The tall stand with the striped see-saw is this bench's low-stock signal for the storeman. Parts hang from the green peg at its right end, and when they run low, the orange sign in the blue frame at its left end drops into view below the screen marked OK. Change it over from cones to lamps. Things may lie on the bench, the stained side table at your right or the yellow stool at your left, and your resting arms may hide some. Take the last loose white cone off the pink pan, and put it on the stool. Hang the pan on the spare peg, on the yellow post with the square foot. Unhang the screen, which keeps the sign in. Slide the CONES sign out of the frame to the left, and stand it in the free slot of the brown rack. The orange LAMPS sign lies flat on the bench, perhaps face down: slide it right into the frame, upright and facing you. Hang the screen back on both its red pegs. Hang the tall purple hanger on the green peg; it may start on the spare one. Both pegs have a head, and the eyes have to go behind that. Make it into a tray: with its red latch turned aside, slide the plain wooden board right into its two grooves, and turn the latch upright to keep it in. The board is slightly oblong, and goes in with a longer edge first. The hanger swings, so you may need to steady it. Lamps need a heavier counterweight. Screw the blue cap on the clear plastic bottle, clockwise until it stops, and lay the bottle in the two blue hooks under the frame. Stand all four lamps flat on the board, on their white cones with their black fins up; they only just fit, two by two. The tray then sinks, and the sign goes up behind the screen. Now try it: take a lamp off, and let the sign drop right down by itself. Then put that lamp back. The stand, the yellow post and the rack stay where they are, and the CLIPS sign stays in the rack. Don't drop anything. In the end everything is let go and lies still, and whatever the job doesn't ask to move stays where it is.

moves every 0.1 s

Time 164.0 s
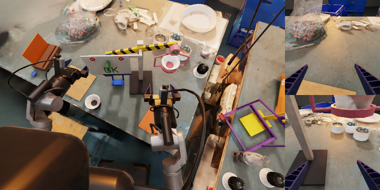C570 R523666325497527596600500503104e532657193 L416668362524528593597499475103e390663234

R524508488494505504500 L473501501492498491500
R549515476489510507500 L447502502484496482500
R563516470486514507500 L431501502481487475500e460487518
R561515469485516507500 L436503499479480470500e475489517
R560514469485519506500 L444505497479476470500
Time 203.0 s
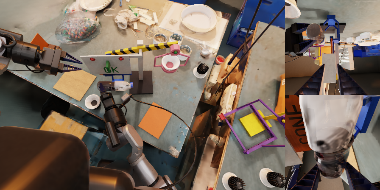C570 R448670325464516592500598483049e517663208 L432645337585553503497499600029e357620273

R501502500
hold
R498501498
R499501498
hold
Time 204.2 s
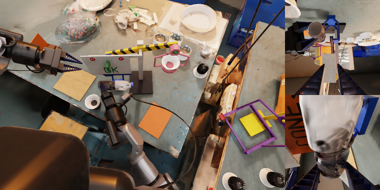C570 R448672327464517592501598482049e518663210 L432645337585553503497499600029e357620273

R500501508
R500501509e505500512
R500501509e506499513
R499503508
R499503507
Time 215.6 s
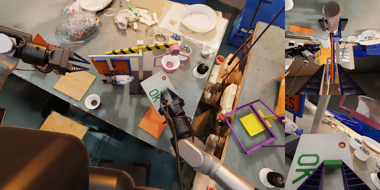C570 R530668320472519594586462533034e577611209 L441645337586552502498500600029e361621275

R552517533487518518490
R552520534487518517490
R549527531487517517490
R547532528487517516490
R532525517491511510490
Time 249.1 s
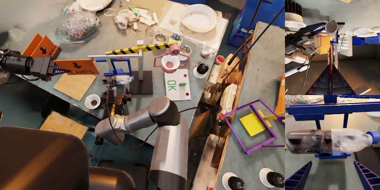C570 R466687331498537593600500502090e521623275 L415654337594534503497500600004e358621273

R501504510e508512493 L503501499
R500505510500500499500e509514491 L503500500
R504507510 L503500500501500499497
R502504509 L503500500
R500502505
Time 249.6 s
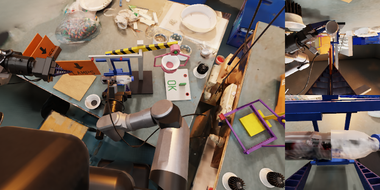C570 R466689336499537593600499502090e523626273 L417654337594533503497499600004e358622273

R500502505e504506496 L502499501
R500503506e505507495 L503499501
R502504507 L504499501
R502503508 L503499500
R501502504
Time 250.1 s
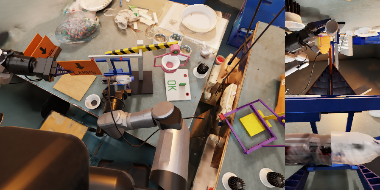C570 R466690339499537593600499502090e523628272 L418654337594533503497499600004e358622273

R500501501
hold
R500500500500500500470
R500500500500500500470
R500500500500500500482
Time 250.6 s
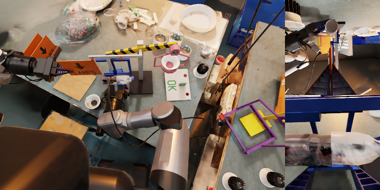C570 R466690339499537593600499502068e523628272 L418654337594533503497499600004e358622272

R500500500500500500493
R500500500500500500492
R500500500500500500492
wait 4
L501500500
L502500500501500501497
L504500500
L506500500
L507501500
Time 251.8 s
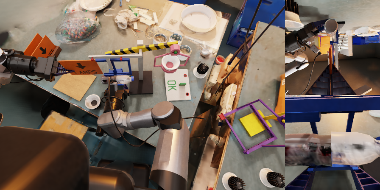C570 R466690339499537593600499502068e523628272 L420654337594533503497498600004e358623272

L507501500
L507501499
L509500500
L509500500
L509500500
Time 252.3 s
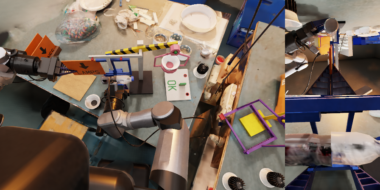C570 R466690339499537593600499502068e523628272 L423654337594534503497498600004e358623272

L509500500
L509500500
L509500500
L509500500
L509500500
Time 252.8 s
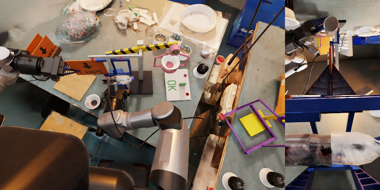C570 R466690339499537593600499502068e523628272 L427654337594534503497498600004e358624271

L509500500
L509500500
L508500500
L508500500
L509500500
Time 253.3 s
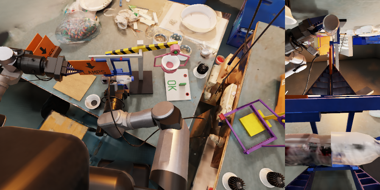C570 R466690339499537593600499502068e523628272 L431654337594534503497498600004e359625271

L509500500
L507500500
L507500500
L508500500
L509500500
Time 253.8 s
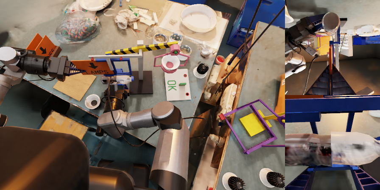C570 R466690339499537593600499502068e523628272 L434654337594534503497498600004e359626272

L509500500
L509500500
L509500500
L509500500
L509500500
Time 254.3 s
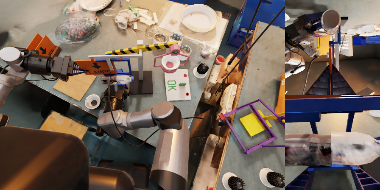C570 R466690339499537593600499502068e523628272 L438654338594533503497498600004e360626272

L509500500
L509500500
L509499500
L509499500
L509500500
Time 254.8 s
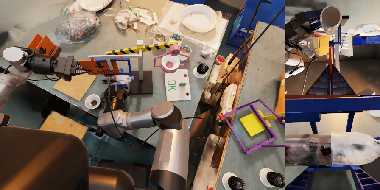C570 R466690339499537593600499502068e523628272 L441654338594534503497499600004e361627272

L509500500
L509500500
L507500500
L507499500
L508500500
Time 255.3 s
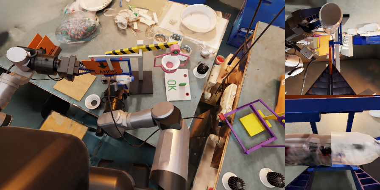C570 R466690339499537593600499502068e523628272 L445654338594534503497499600004e362627273

L509500500
L509500500
L509499500
L509499500
L509500500
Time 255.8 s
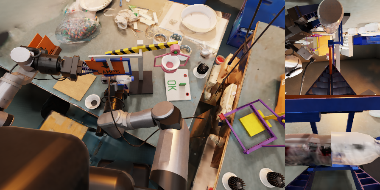C570 R466690339499537593600499502068e523628272 L448654338594534503497499600004e363628273

L509500500
L509499500
L509499500
L510500500
L510500500
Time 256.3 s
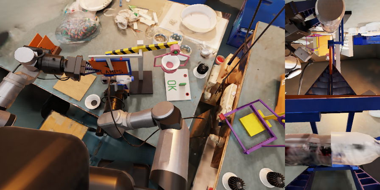C570 R466690339499537593600499502068e523628272 L452654338594533503497499600004e365628274

L509499500
L509499500
L509500500
L507500500
L504499500
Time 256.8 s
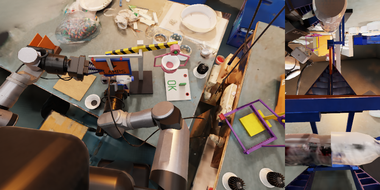C570 R466690339499537593600499502068e523628272 L455654338594533503497499600004e366629275

L502499500
L502500500
L502500500
L502499500
L502499500
L500500500
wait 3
R500500500500500500522 L500501500500500500523
R500500500500500500522 L500501500500500500523
R501493482499500500515 L481502500500500500517
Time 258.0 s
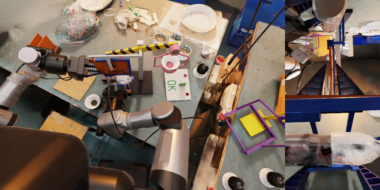C570 R466690338499537593600499502088e524627272 L454654338594533503498498600024e365628274

R501486464 L461502499
R516482459488503500500e523497495 L452520503496491509500
R530481463478507500500e532488497 L456536504494485516500
R546472484479508504500 L460544496494481520500
R553471498481504506500 L461546493493477522500
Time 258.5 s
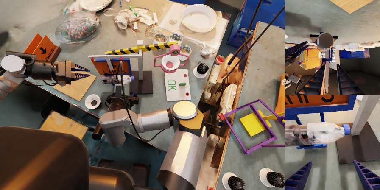C570 R481682322505562578600500494089e540621268 L432667340581555522472503596026e351623263

R564479510490502507500 L460542477494475519500
R563490514498499508500 L458537465497474515500
R568506506503498505465e560484443 L464532451501477505500
R568509503509498503465e549491437 L473524453505482497500e479480451
R541511496505499502478 L484518461503488496500e489501458
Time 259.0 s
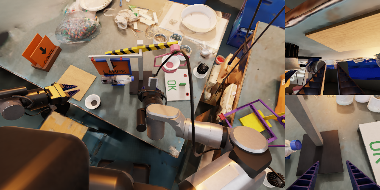C570 R512679327497561579599510497057e569608246 L413683325557564552435497576026e336609240

R543510497507500500495 L493507467511489490540
R555506501514499500500 L496503467519488484540
R576515495513501497500 L500512453518486482540
R572516494512500496500 L509511449519487483524
R573510496509498493500 L531516452516490482512
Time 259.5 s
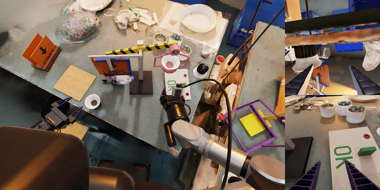C570 R540683327494541591600508502054e577606227 L416684305556524579420494559080e342628210

R573505497506496491500e506493469 L547520461514492482500
R553499500503498493500e504495479 L538514478510496487500
R532500499501500495500 L521510488505498493500e518521503
R510497501 L507504497
R506500499 L504502497
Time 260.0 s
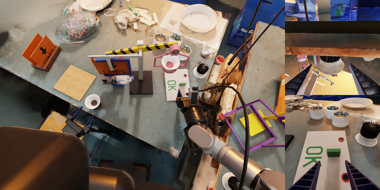C570 R558683326494537593600500506054e579604220 L429689297553504584415500553082e355643206

R502500500
R502499500
R502499500
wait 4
R500506514 L506502509
R499512528499500501500 L512503517
R498508522 L509501514
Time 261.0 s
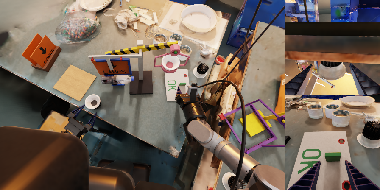C570 R558686332494538592600500506054e578608223 L432690300554504584416500554082e357646208

R500504514 L509501515500500501500
R499506512 L512503519
R498503509 L512500519
R499501503 L508501515
L504501509
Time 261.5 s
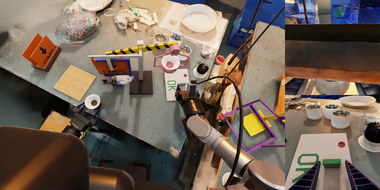C570 R558687336494538593600500506054e576611225 L436690308554505584416500554082e360649211

L501500504
R499501500500500500468 L500501501499500500462
R499501500500500500468 L500501501499500500462
R499500500500500500481 L500500501500500500475
R499500500500500500489 L499500501500500500487
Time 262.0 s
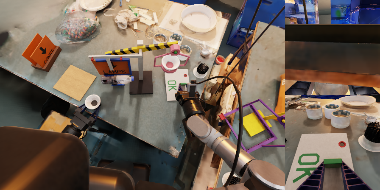C570 R558687336494538592600500506034e577610225 L437690308554505584416500554058e361650211

R499500500500500500489 L499500501500500500487
R499500500500500500489 L500500501500500501487
R499485500 L500488500
R499470500 L500475500
R501474502 L500474500
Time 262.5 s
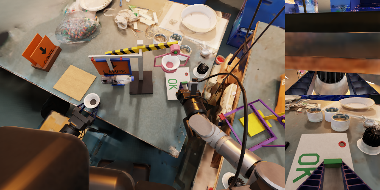C570 R558681336495538592600500506034e578606225 L437685308554506584416499554058e359648209

R499490502 L500482500
L500489500
L500491500
L500491500
L500491500
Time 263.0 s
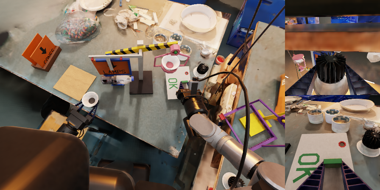C570 R558680336494538592600500506034e578604225 L437680308554506584416499554058e359647207

L500491500
L499494500
L499497500
hold
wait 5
R477489492509498496490 L500498500513503517490
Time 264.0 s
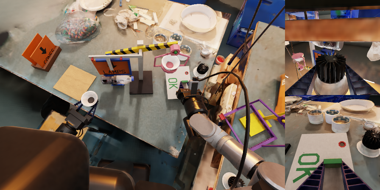C570 R557678336495535594600498506034e578605224 L437678308554505584416493554058e358646206

R455479485518496492490 L501496500526506534490
R444483468516493490490 L499496501530506539490
R452486457513493488490 L499496501530506539490
R453488454510491487490 L499498501530505539490
R450490456508488487490 L499498501531505539490
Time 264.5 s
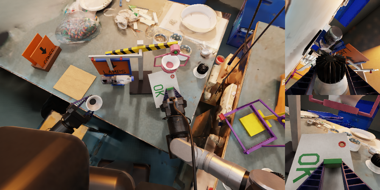C570 R533667320486511598595472517034e577611219 L437676308561501579456417535058e356645207

R447485464508485484490 L499499501532505538490
R444483471510484482490 L499500501532505537490
R444474481513483481490e498507494 L499501501533504536490
R445470486515482480490e499504498 L499501501534503536490
R446465491517481479490 L500502501535503536490
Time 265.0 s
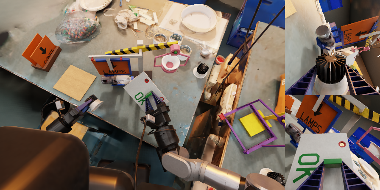C570 R505654309458499591569435531034e577613217 L437676307568498574524406476058e356645207

R445465493518480479490 L500503501535503535490e502502501
R445465497520479478490 L499505501535503534490e504504501
R446465500521479477490 L500505501536503534490
R448463508522479476490 L499506501537502533490
R449462513523480476490 L499507501537502532490
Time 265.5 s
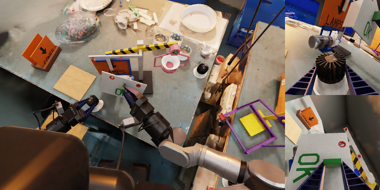C570 R477637309425495567523405519034e576610227 L438678307574495567564472428058e360648207

R456465523522483478490e492496534 L499514501526501523490
R460469529519485481490 L499519501517500515490
R479481526511492489490 L499516501508500507490
R494492519504498497490 L499510501
R500503509 L500504501
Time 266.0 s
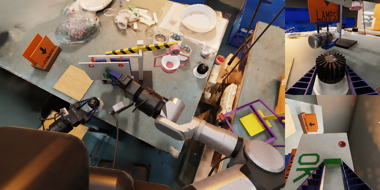C570 R465627320415499552500400499034e573607239 L437685307575495566566500425058e366652207

R499503503 L501503501
R499502500 L500503500
L500503500
L500503500500500501522
L500503500500500501522
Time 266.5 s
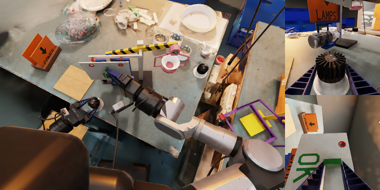C570 R464627320415499552501400499034e573608240 L437685308575495566566501425070e366652207

L500501500500500500516
hold
hold
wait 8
R500500502
R501500504
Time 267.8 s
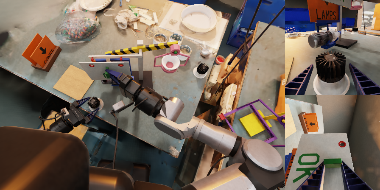C570 R464628320415500552501400500034e572608240 L437685308575495566566500425079e366652207

R500499506
R500498507
R499498508
R500498508
R499498507
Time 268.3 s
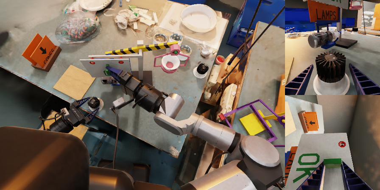C570 R464628324415500552500400500034e571608243 L437685308575495566566500425079e366652207

R500498508
R499498508
R500498508
R500499507
R500499505
